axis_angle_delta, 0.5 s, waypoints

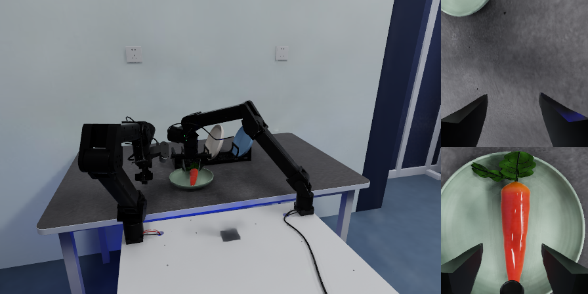R 329 56 71, 32 -8 -94, -24 -97 0, 61. L 216 256 115, 45 -3 -89, -89 7 -45, 54. Camera -829 246 594, 91 -25 -34, -26 -96 0

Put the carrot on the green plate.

right position: -1.0 0.0 6.1; rotation: -0.33 0.04 -0.94 0.8; gripper: 7.3
left position: 0.0 0.0 0.0; rotation: -0.35 -0.65 0.68 0.2; gripper: 5.4
